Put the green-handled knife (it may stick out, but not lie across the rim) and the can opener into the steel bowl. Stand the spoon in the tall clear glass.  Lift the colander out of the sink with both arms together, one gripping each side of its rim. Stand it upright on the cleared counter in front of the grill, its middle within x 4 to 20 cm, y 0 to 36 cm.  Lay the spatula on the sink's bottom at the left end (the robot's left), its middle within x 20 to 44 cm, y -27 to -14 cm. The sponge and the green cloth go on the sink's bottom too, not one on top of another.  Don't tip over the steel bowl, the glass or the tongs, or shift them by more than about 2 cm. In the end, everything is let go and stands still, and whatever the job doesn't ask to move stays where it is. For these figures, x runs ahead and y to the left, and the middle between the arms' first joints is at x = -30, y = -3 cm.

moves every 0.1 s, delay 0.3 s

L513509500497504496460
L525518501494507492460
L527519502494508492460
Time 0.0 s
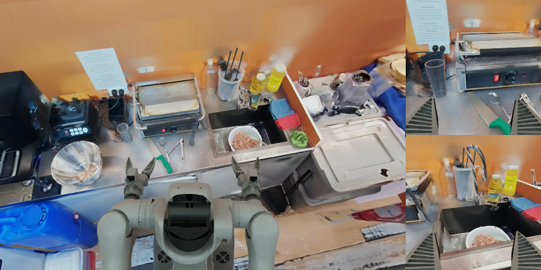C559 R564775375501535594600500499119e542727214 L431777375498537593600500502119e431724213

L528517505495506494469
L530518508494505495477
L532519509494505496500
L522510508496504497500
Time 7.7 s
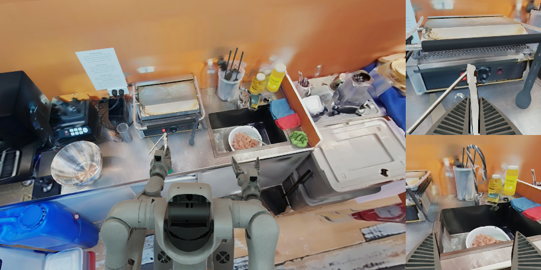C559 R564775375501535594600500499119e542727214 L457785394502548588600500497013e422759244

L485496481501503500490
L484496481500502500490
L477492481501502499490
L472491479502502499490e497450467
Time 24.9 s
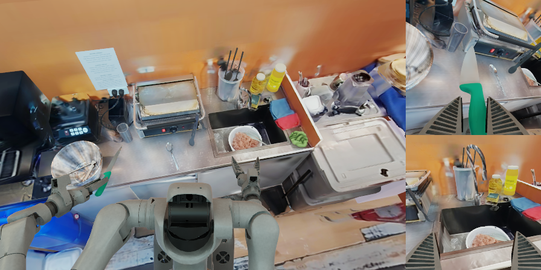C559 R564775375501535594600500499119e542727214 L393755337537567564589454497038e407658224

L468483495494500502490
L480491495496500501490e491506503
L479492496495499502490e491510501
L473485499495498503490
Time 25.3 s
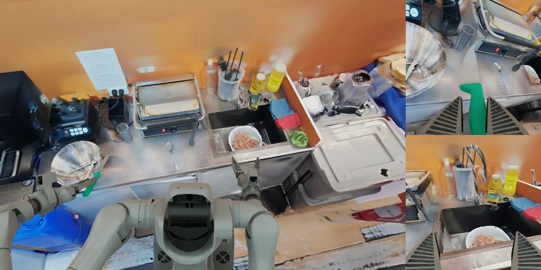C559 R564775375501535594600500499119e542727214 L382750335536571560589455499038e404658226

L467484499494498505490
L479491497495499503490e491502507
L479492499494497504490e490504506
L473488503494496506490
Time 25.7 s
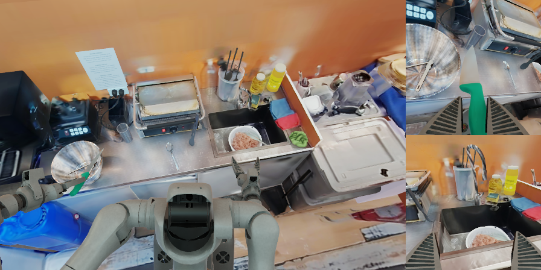C559 R564775375501535594600500499119e542727214 L372746334531577555592460504038e400657230

L466487503492495508490
L479494500494497504490
L479501502494497504490e490498512
L470504504493495507490e487499515
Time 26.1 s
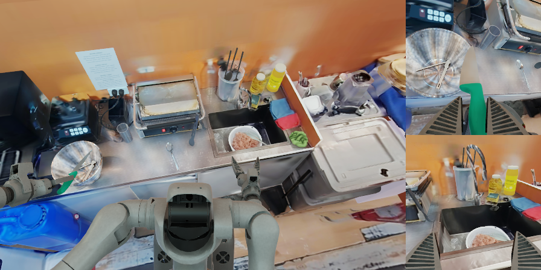C559 R564775375501535594600500499119e542727214 L360741334521584549594469512038e397654234

L472503506494496507490
L486516506496498503490
L495529507
L499535508
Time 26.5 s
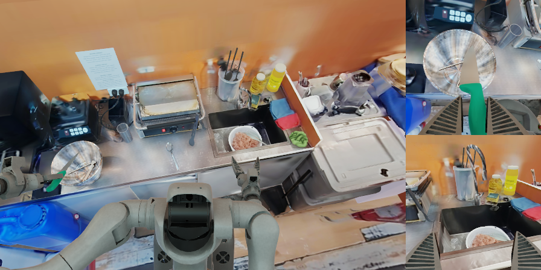C559 R564775375501535594600500499119e542727214 L350742335512589543596478519038e393653240

L500520509
L501520509
L500528509
L501532511
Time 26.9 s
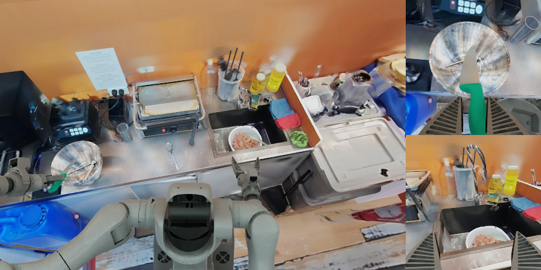C559 R564775375501535594600500499119e542727214 L348754337511591541596480520037e388656243

L501520510e492516500
L502515509e494514499
L500517506
L500517506
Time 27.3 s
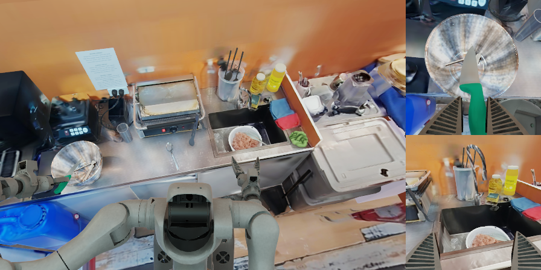C559 R564775375501535594600500499119e542727214 L348765340511590541596479520037e385661244

L499513506
L499509505
L498507504
L498506504
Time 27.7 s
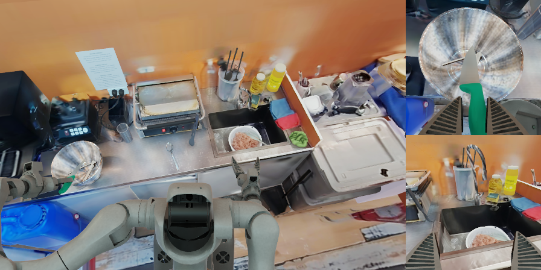C559 R564775375501535594600500499119e542727214 L348772341511590541596479520037e383665244

L498505504
L498504503
L498505503
L498505503
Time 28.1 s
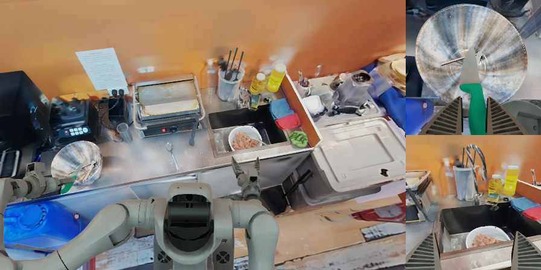C559 R564775375501535594600500499119e542727214 L348775342511590541596479520037e382667245

L498504503
L498501502501500501523
L499499502500500501523
L499499501500500501521
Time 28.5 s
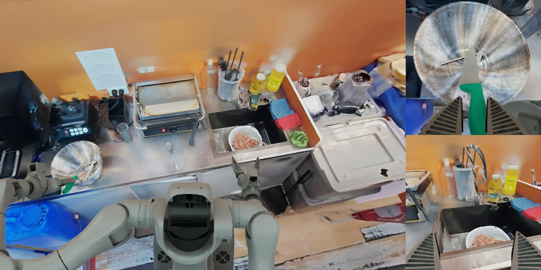C559 R564775375501535594600500499119e542727214 L348777342511590541596479520037e381667246

hold
hold
hold
hold
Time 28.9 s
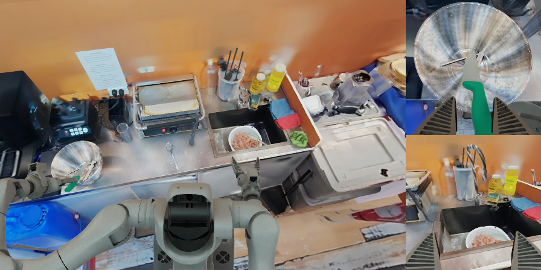C559 R564775375501535594600500499119e542727214 L348778343511590541596480519058e381667245

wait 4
L499476493
L497453485
L504460492506500500479
L512475505512500501479
L519485521518501502491
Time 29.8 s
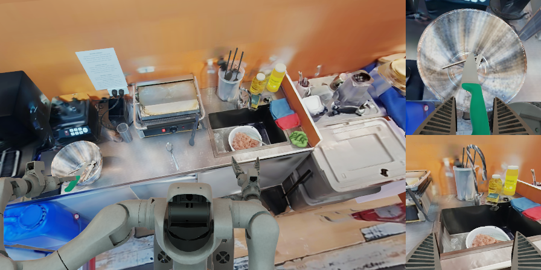C559 R564775375501535594600500499119e542727214 L347767342510590543596480519058e384667242

L520493528520501504500
L524496530520501503500
L526496530519501503500
L518497522514501503500
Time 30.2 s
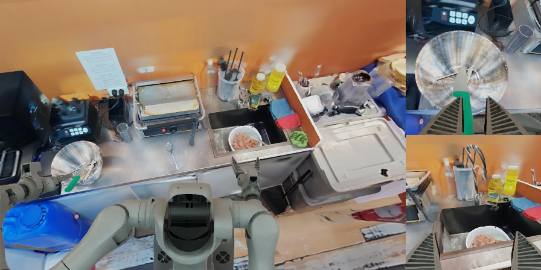C559 R564775375501535594600500499119e542727214 L354762346509580559597480514035e391671231

L520499519512501503500
L526504519511500503500
L531504520511500502500
L521500515508500502500
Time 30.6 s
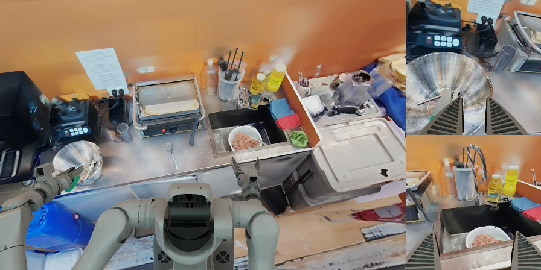C559 R564775375501535594600500499119e542727214 L363762355507567574598481508035e398685221

L521501513506500502500
L527506514506500502500
L532507516507500502500
L522503512506500501500
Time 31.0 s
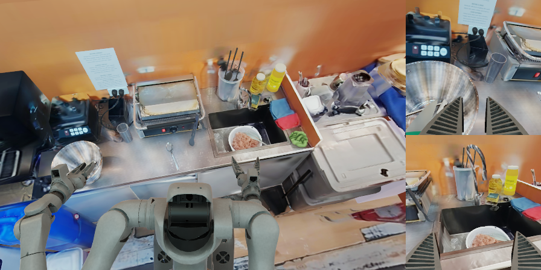C559 R564775375501535594600500499119e542727214 L374764361505559581598483506035e403695217

L522503510504500501500
L528507511503499502500
L534509512504499502500
L523504509504500501500
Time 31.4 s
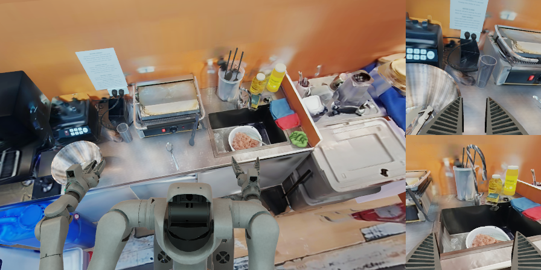C559 R564775375501535594600500499119e542727214 L384768366504554584599484505035e407702215

L522504507502500501500
L528509508
L534510509501499501500
L523507506
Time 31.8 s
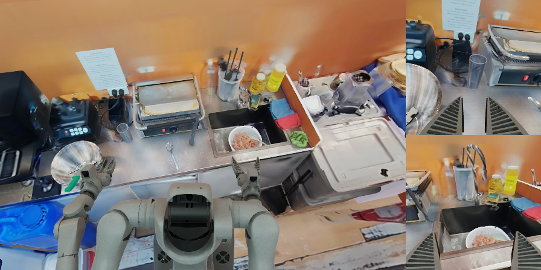C559 R564775375501535594600500499119e542727214 L395771369502551586599486505035e410708214

L523505506e498504502
L528509507501499502500e495507504
L535511507
L525506505
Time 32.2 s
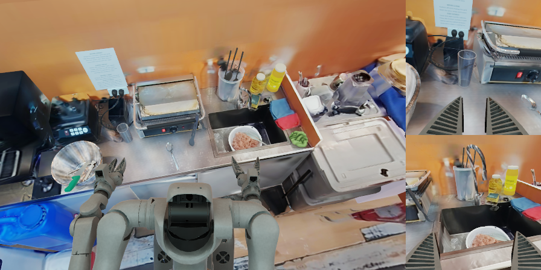C559 R564775375501535594600500499119e542727214 L406775372501550586599487507035e411713215

L524506505500499501500
L530510506499499501500
L535511506498500501500e484521516
L524508505e484513514
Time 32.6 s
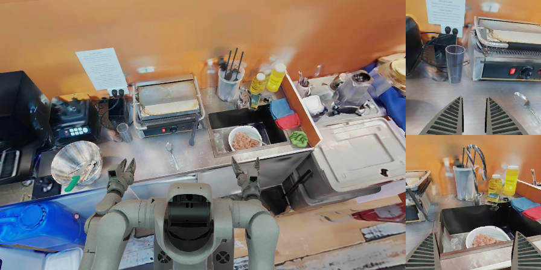C559 R564775375501535594600500499119e542727214 L417780373498551586599489509035e409717217

L525508504499500501500
L530512503498499501500
L535513504497499501500
L524507505
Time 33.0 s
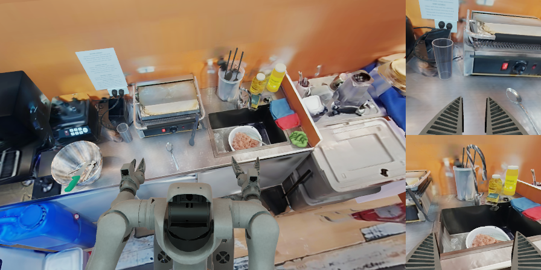C559 R564775375501535594600500499119e542727214 L428785375496553585599490511035e406725222

L523506506498500501500e496528523
L529512503497499501500e501536528
L535513505497500502500
L522508505
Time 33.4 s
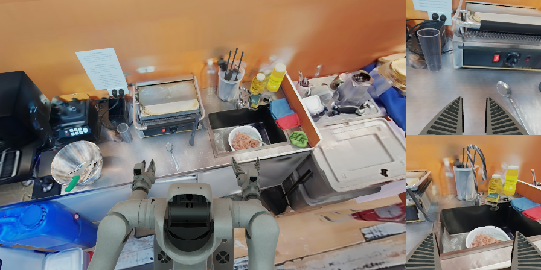C559 R564775375501535594600500499119e542727214 L439789375494557582599492513035e406737230

L522507506498499501500
L529513503497498501500e535534516
L530513506497498501500e542532515
L522510504
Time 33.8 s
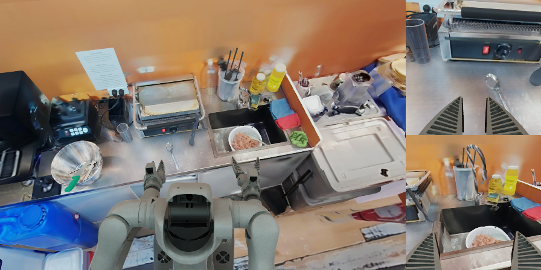C559 R564775375501535594600500499119e542727214 L451794375492560579599494514035e411750239

L518507504498499500500
L518508502e531511503
L517508502498499501500e534507499
L517509499
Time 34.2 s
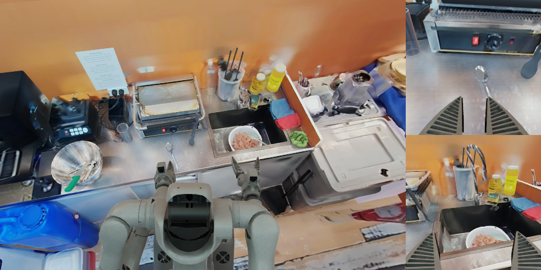C559 R564775375501535594600500499119e542727214 L461799377490563577599495516035e423760243

L512506501
L509505501e519500497
L508503501499500500500e523499495
L510505498
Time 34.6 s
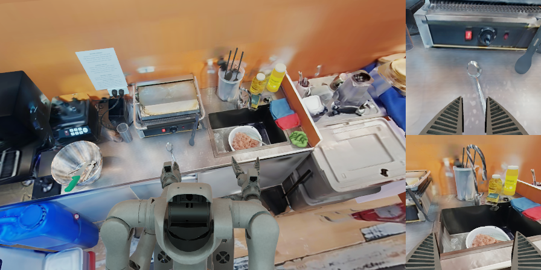C559 R564775375501535594600500499119e542727214 L466801377489565576598496517035e432762244

L508505499
L508503500
L508502500499499500500e517499498
L505501501e518498496
